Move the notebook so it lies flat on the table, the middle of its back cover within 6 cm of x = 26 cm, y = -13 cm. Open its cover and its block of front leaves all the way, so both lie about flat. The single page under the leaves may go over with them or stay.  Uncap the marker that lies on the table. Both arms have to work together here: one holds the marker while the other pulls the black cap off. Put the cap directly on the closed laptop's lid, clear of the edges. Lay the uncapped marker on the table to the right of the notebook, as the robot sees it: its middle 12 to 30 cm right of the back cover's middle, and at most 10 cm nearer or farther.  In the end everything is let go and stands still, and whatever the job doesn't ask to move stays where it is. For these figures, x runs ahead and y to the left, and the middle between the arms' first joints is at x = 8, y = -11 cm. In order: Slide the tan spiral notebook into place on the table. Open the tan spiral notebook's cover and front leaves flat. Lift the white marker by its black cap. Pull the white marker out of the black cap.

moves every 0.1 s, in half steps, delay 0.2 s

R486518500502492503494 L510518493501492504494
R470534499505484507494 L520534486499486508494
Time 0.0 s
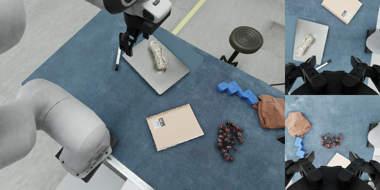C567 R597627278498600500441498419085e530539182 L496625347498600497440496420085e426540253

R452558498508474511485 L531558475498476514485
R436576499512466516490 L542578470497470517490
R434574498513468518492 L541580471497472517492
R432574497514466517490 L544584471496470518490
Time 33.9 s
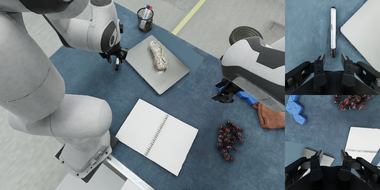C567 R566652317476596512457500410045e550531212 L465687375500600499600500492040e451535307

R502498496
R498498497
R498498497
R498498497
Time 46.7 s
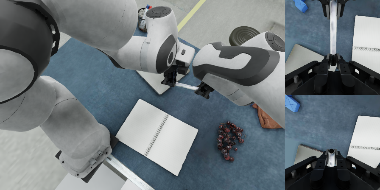C567 R553665325475596512457500410013e551533227 L531669336524596488457499410015e454532284

R509500496 L487504502
R517496493 L473508510
R526494489 L454514518
R536490484 L435520526
R545488480 L418526536
R556484475 L401530544
R557482474 L405528543
R545480473 L420522540
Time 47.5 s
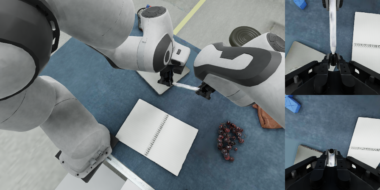C567 R555665324476596512457501410013e551533227 L526671338524596487457498410015e454532285

R533490447497494502490 L441510552504498499490
R525498421496488505490 L454504567507498503490
R520504407496486508490 L465502572508498504490
R519506396497484510490 L469502581509498509490
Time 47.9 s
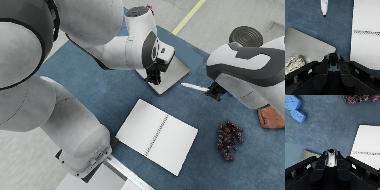C567 R563665322476596514456502410013e552533225 L514675343523596486456497410015e452532286

R517506392498484511490 L473504586507498510490
R514506392499482513490 L473506590506496513490
R513504390500482514490 L473510593506494513490
R511504391500484514490 L473510593505494514490
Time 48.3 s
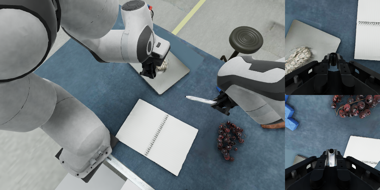C567 R569668310474596511463501407013e553532220 L510674350519598490455500411015e452532288

R512504393500484514490 L471512594504494512490
R511504394500484514490 L471512594504494512490
R511506394500482514490 L470512595504494512490
R512506393502482513490 L469512594502494513490
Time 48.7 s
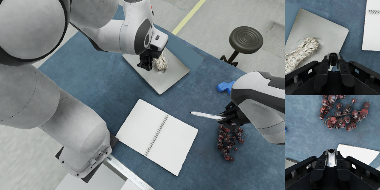C567 R573672295469595510470500404013e553532214 L506674361514599494455500411015e454532293

R515506394501480512490 L470512593503494515490
R515508394501480512490 L470514593503494515490
R513506395499480513490 L471516590505494514490
R513508395499482513490 L473522583504494512490
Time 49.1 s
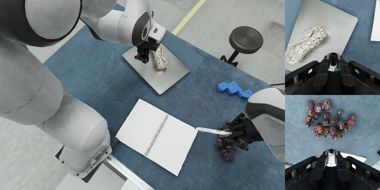C567 R577675282464593509478500403013e554532209 L502675371508600496455500411015e456534299

R513508395499482513490 L473528576503494510490
R515508396499482513490 L475530572503494510490
R513510397499480513490 L478538565501494509490
R514514399499480513490 L480542558502494506490
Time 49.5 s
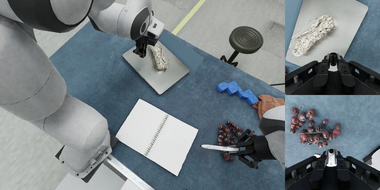C567 R582678267460592506486500401013e555532206 L500677380503600498455500410015e459535304

R512516403499480513490 L484544553503496505490
R510534414498484511490 L485552545502496503490
R508546425498486511490 L489556540504496502490
R502542444494488509490 L491548536504496502490
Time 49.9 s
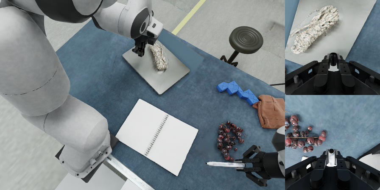C567 R585681254457590505493502400013e556532205 L498681384500600498456498410015e461538310

R500548463495492506490 L492542533504496502490
R500546480495496503490 L492532533504496499490
R501546492495498503490 L493526532504496499490
R500538497495498503490 L493522532504496499490
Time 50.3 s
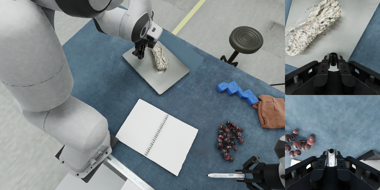C567 R586688247454589503498502400013e561532211 L497688384499600497456497410015e464540315

R500534500495496503490 L493522532504496499490
R500528500495496503490 L493522532504496499490
R500524503496496505490 L494522529504496499490
R498522504 L494524529504496499490
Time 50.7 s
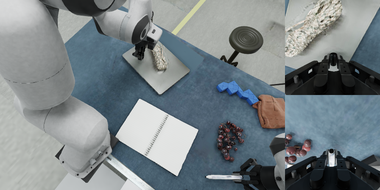C567 R586693246454589502498502400013e566534219 L497690385499600497456497410015e465541317

R497522507 L494524529504496499490
R496522505 L494524529504496499490
R496518505 L494520529504496499490
R495512506 L494516529504496499490
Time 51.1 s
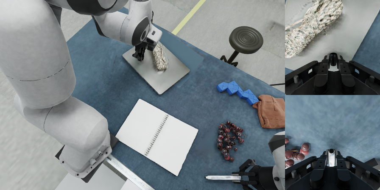C567 R587696245454589502498501400013e568535225 L497692385499600497456497410015e466542318

R495506506 L495512531504496499490
R494502509 L495508531504496499490
R494500509 L494508526
R494500509 L496506518
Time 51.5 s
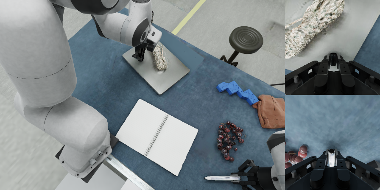C567 R587698245453588501498500400013e569536229 L497693386499600498456498410015e466543320

R494500509 L497504510
R495500506
R495500503
R496498501 L502496496
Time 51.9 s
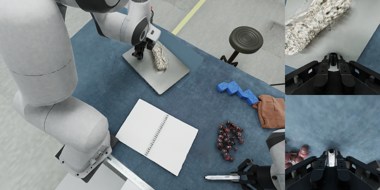C567 R587698246453588501499500400013e569536229 L496694389499600499457499410015e467544322

R496498501 L502496496
L502496496
L502496496
L502496496
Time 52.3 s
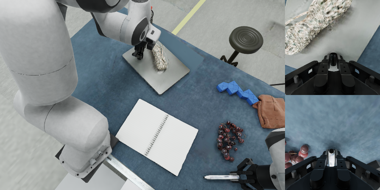C567 R586698246453588500500500400013e570537230 L496695389499600499457499410015e467544322

L502496496
L502496496
L500496497
L499496496
L499496496
L498498497
L498498497
L498500497
L497500495
L498500497
hold
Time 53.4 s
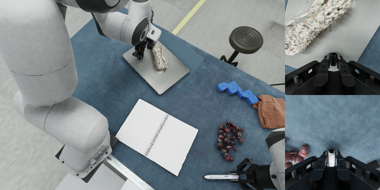C567 R586698246452588500500500400013e570537230 L497694389499600500457499410015e467544322

hold
hold
hold
R500498500502502499523 L500500500500500500521
R500498500502502499523 L500500500500500500521
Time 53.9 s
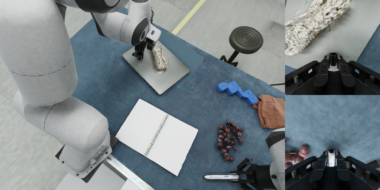C567 R586698246452588500499500400013e570537230 L497694388499600499457499410015e466544321

R500498500500500500523 L500500500500500500521
R500498500500500500514 L500500500500500500513
R500498500500500500506
hold
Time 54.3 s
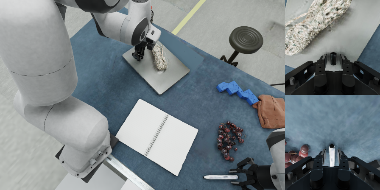C567 R586698246452588501499500400033e570537230 L497694388499600499457499410034e466544321

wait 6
R499486498 L500486500
R499470498 L500470500
R499436498500498497524 L499436498500500500524
R497408502503500498524 L498406497500500500524
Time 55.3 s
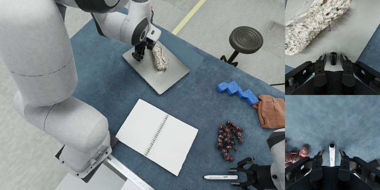C567 R586697246452588500499500400035e569536228 L497694388499600500457499410036e466543321

R495386506505502497540 L497384495498500501540
R494374512508504497539 L495374493498500501537
R493404510508504497531 L491406491498500501528
R493442510508502497522 L491444491498500501519
